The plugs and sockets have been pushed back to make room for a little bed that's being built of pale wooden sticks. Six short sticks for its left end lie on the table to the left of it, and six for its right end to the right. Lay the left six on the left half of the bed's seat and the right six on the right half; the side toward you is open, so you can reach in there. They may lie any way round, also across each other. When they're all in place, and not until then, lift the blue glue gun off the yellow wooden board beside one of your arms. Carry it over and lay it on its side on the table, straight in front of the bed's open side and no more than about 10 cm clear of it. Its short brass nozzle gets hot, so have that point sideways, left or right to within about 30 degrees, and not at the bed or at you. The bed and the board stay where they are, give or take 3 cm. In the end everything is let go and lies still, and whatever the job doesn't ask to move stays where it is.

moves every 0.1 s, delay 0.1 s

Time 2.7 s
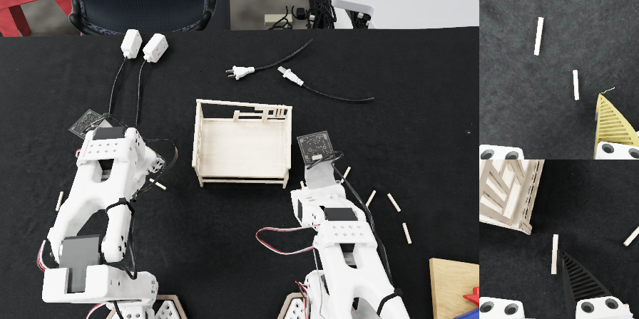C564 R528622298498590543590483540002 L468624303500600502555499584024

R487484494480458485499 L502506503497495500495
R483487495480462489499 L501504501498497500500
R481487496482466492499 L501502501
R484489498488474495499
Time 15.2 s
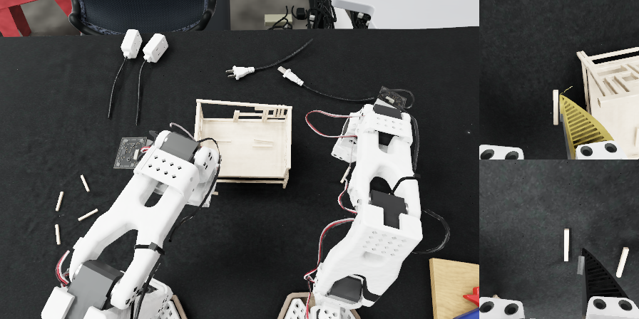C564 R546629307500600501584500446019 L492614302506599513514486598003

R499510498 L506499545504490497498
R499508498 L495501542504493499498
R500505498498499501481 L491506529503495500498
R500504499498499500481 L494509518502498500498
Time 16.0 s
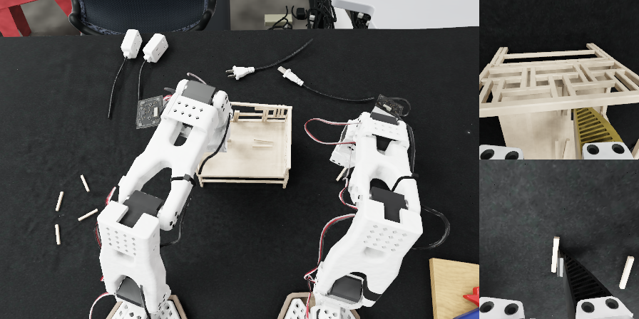C564 R546632306500600500585500447003 L493615318507598518500482598011

R484473491501477500499 L502488455496490498500
R474472488504462499499 L503494438492488498500
R472480487503456499499 L477504448492485501505
R476486488503455498499 L452511463492483503505
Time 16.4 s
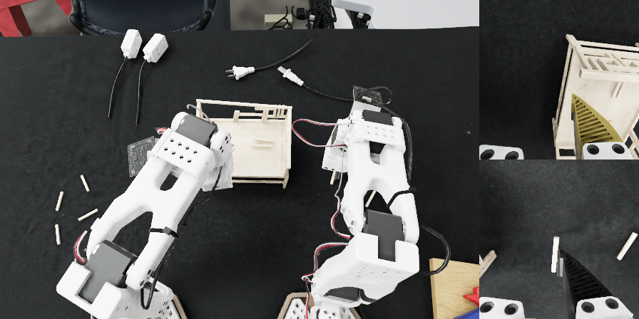C564 R538622302500600503600500490003 L492611297507599512484489598013

R481490491503455498499 L438515480494482504505
R483493493503455498499 L436517490494485504500
R480493493503456498499 L435518496495486503500
R475492492502457498499 L437517498496488501500
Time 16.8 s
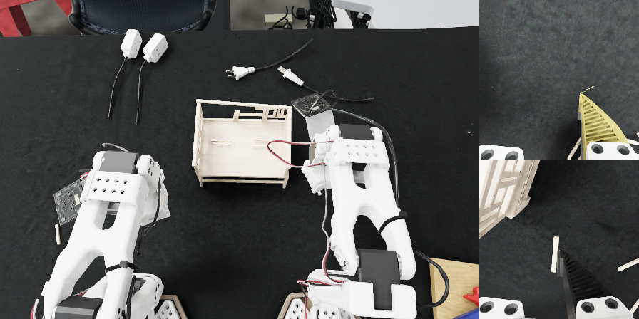C564 R530618299500600507585496553003 L465617292499600506460494592017

R475492492502463498499 L443518498495489500500
R477494492502468499499 L449517500496490499500
R483495494502476499499 L463514501498494499500
R487496495501483499499 L476512501500496500500
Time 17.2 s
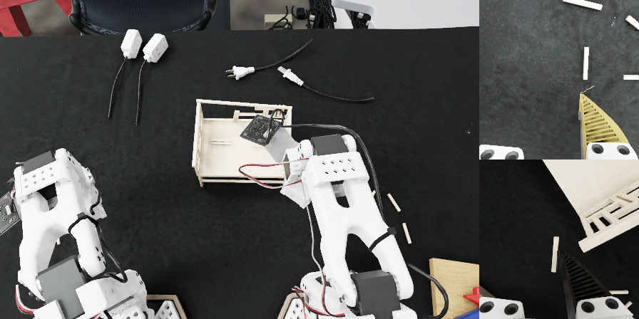C564 R522616297498600509553493584002 L446624291501600498448502586017

R493498497500491500499 L488507501
R497498499501496500499 L495502500
L498500500
L498501499
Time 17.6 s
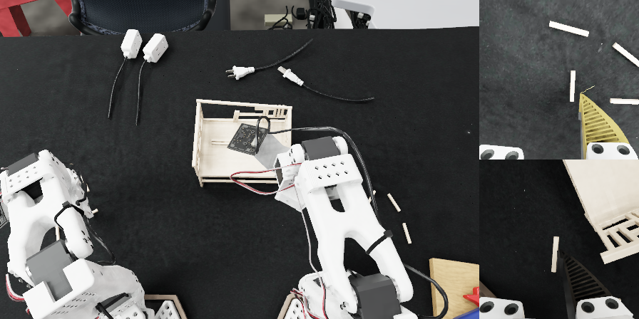C564 R520616296498600509547493588002 L443625291501600499447501585017

L498501499
L498501499
hold
hold
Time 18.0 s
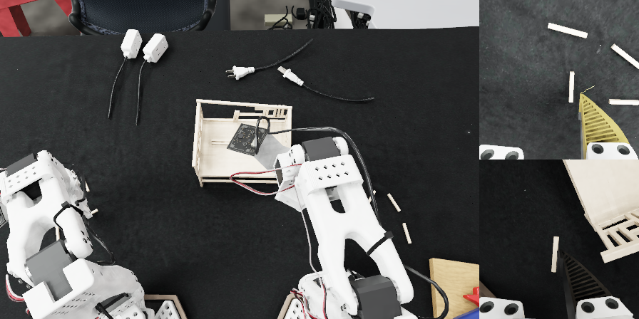C564 R520615296498599510546492588002 L443625291501600499447501585017

hold
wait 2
R489496504501495500499 L499508499499501500500
R478491508502489501499 L498516497
R475491524502483500499 L499516497
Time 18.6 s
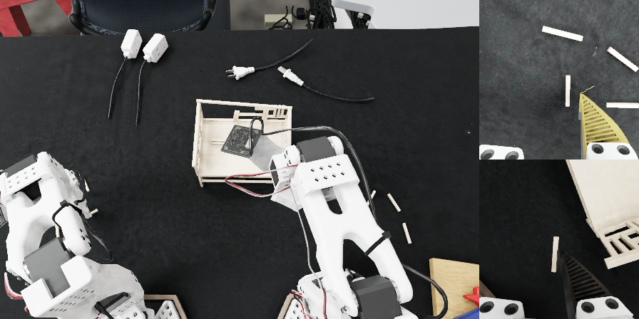C564 R516613297496599512538490592002 L442629291500600500448500585017

R476495537502480499499 L501513498
R488502542502480498499 L501509499
R500507540502481497499 L501507499
R505511528500489497499 L501506498499500499483
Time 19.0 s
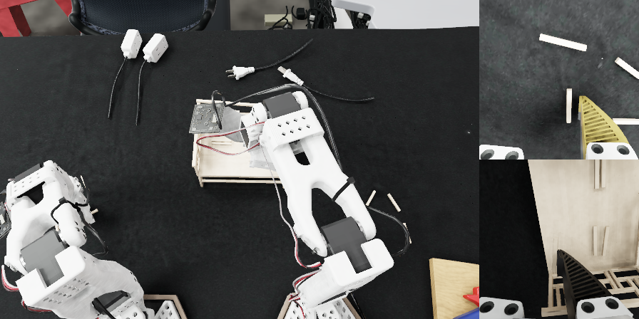C564 R509613313496599514507487599002 L441631292499600501448499585016

R505512518500495499499 L502505497498500498483
R503508508500498499514 L503504496497500498491
R503504503500501500510 L504504495497500498500
R500495491499512502507 L506496496497500498500
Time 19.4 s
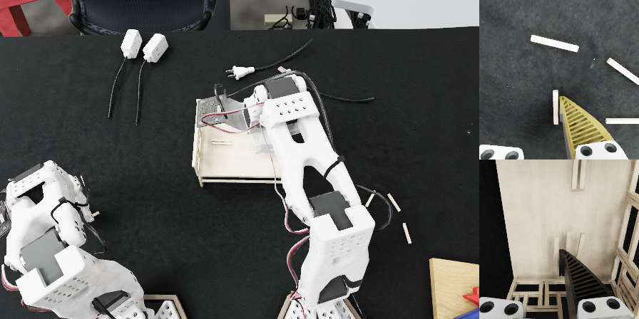C564 R510616316496599512502488599012 L441631292498600503448497585003

R497487478498522503500 L507488497497501498500
R495487462497536504500 L520481500499504499498
R494493450494546505500 L529474505503506502498
R510500456494549504500 L540479506503508502498
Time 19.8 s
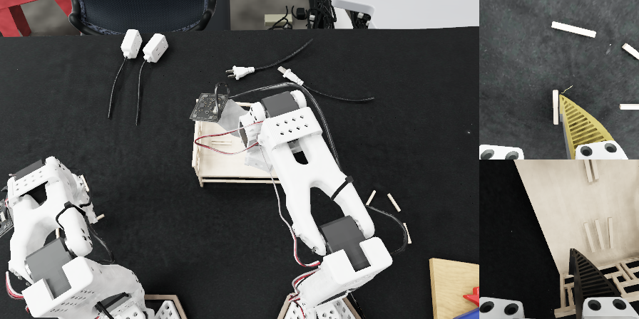C564 R509612302496599509551494586012 L448626291501600499452502588003

R525504466495550502500 L544485506504509501498
R543510481496553501506 L546487506504513501498
R556514491497554500506 L546487506505515500498
R562517499497555500506 L544487505505513499498
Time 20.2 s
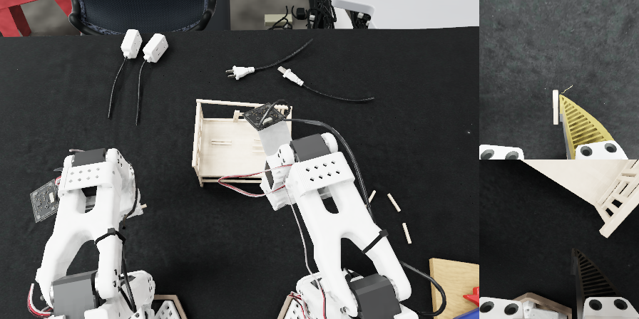C564 R528616293500600504598499521017 L468621294500600502470498595003

R562517504497555501500 L541487505505512499498
R557518507496550501500 L534487506505509498498
R551518510497545501500 L529489505504507498498
R537516508498531501500 L521492503502505499498
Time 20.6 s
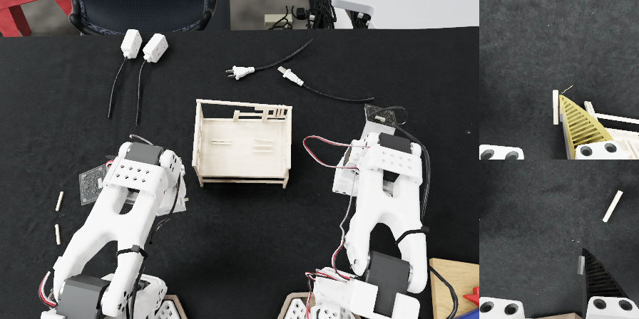C564 R547622295500600500592500460019 L480617296502600507481493598002

R524515505499520500500 L516494502502504499498
R512509503500510500500 L508496501
R505503501500504500500 L504497500
R503501501 L502498500
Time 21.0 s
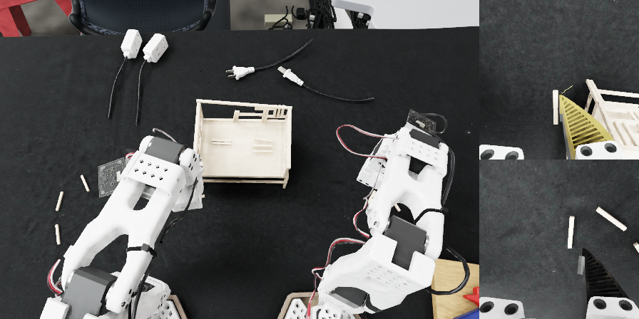C564 R553625296499600499584500446019 L484616296503600508485492599002

R502501500 L501498500
R502501500 L502497500
R502501500 L502498500
R502501500 L501498500
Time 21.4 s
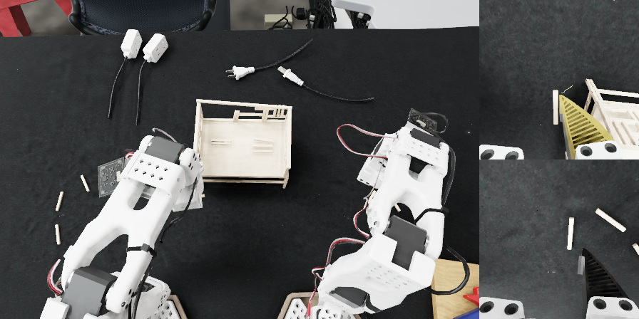C564 R553625296499600499584500445019 L484616296503600508485492599002

hold
hold
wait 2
R501508499 L512497503501501499498
R502515499 L523494506502503498498
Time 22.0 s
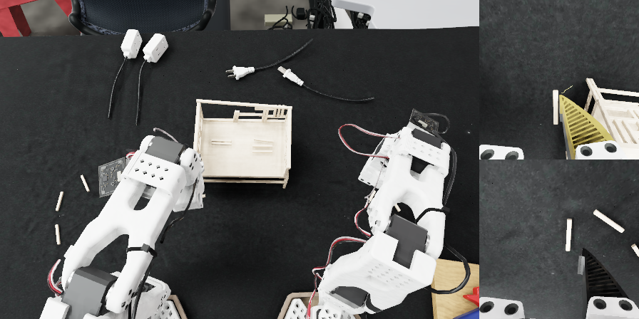C564 R554626297500600501583500445019 L486615297504599510485491598003

R500516498 L525494522502506499498
R499514498 L521494537501506500498
R499510498 L509498542502507501498
R499507498 L498502541504509501498
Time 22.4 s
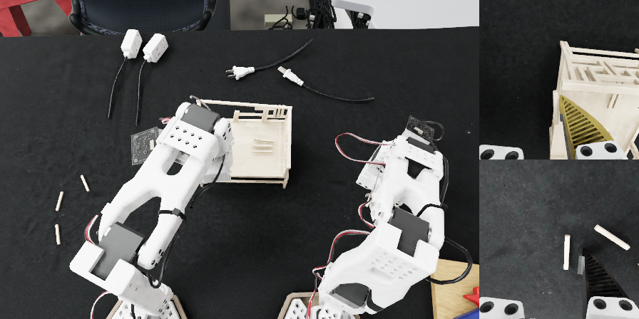C564 R554631297500600501583500444019 L495613309505599511495489599003

R499505498499500500481 L493507528502506501498
R499504498499500501481 L493510517501503501498
R497503497498499501490 L496507508500502501514
R497502497 L497502504500500500509
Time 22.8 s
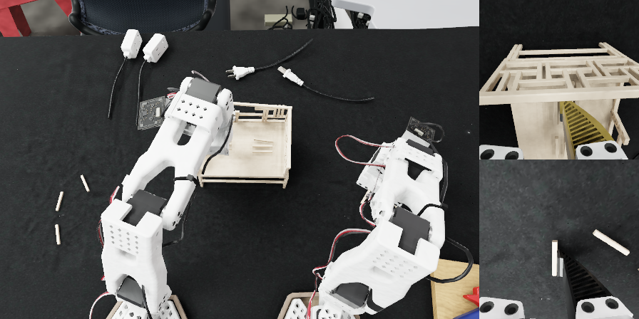C564 R555632297501600502583500443002 L493616316504599511501489599004

R495493498498497501500 L500494491500504500507
R493484497498494501500 L501491479499507501500
R480477499500481500499 L503492461499515501500
R468473502504468498499 L505499446497522502500
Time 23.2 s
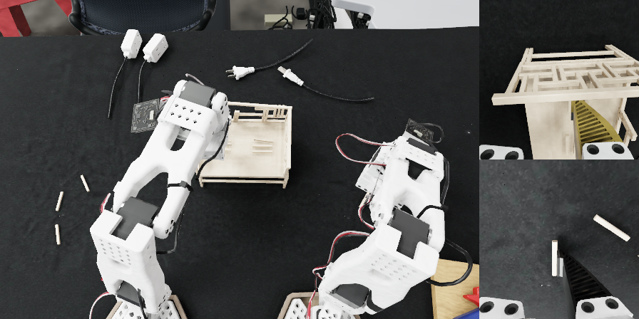C564 R551627296500600499588500452002 L493613308505599510510489599011

R463480500504462498499 L484505451497528505500
R464486499503460499499 L462508463497532506500
R470490499502459499499 L451510482498526506506
R476491500503459498499 L448510496498522505506
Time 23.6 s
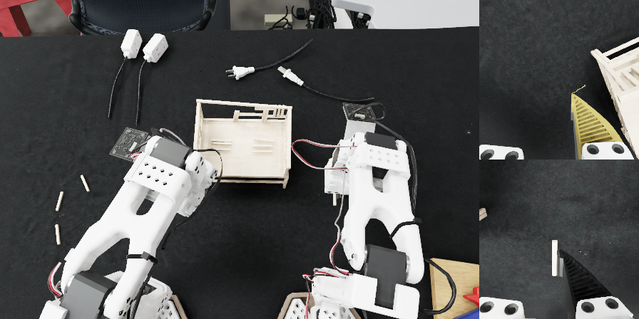C564 R537621296500600503600499507002 L483615292501600504553496585013

R479492500503460498499 L446510506498520504505
R478492500503459498499 L445510510498518503500
R477491500504461498499 L444513514497516502500
R476491500504463499499 L443512519499515501500
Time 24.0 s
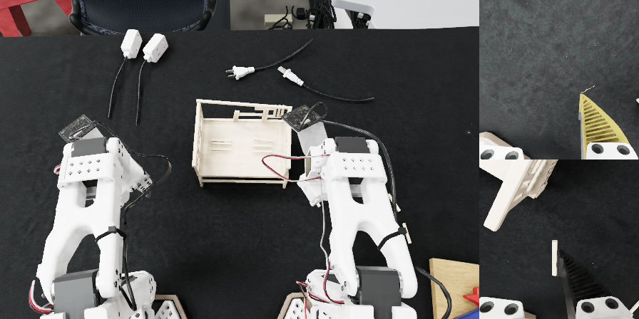C564 R528618296500600507580496560002 L460619296500600501575500566017

R479492499503468499499 L450512518499513500500
R481493499503473499499 L456511517500511500500
R486494500502481499499 L470510511500507500500
R489494501502486500499 L480510506499504500500
